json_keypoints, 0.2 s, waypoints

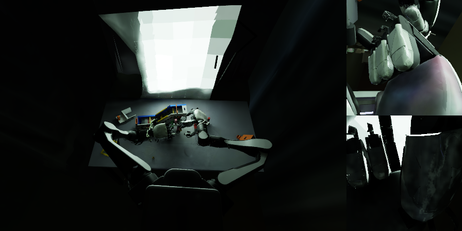R 411 -10 237, 36 84 -41, -90 43 8, 54, tips 28 110 75, 31 32 81, 27 73 8, 43 70 -3, 56 69 -17. L 329 63 153, -3 -72 -70, 8 -70 71, 14, tips 28 -89 77, 28 -48 79, 22 -72 16, 38 -71 6, 54 -70 -5. Camera -198 31 1221, 54 4 -84, 9 -100 2
{"right": {"points": [367.4, -110.4, 286.5, 444.3, -26.0, 234.3, 377.7, 5.9, 240.1], "thumb": [28.4, 110.1, 75.4], "index": [30.5, 31.5, 81.3], "middle": [26.7, 73.3, 8.0], "ring": [42.9, 70.4, -3.3], "little": [56.1, 69.2, -17.3]}, "left": {"points": [333.0, 148.7, 236.3, 330.2, 50.8, 164.9, 327.5, 74.8, 140.4], "thumb": [27.5, -88.8, 77.5], "index": [27.9, -47.6, 79.4], "middle": [21.6, -72.1, 16.5], "ring": [37.6, -71.4, 6.1], "little": [54.3, -69.7, -5.2]}}

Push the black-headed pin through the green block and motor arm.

{"right": {"points": [369.5, -102.7, 275.7, 444.2, -17.2, 223.0, 380.2, 12.9, 228.8], "thumb": [28.4, 110.5, 75.4], "index": [30.4, 31.1, 81.3]}, "left": {"points": [336.0, 149.1, 234.8, 332.2, 56.4, 158.1, 330.5, 70.3, 143.9], "index": [27.9, -47.5, 79.4], "middle": [21.6, -72.1, 16.4], "ring": [37.5, -71.4, 6.0]}}
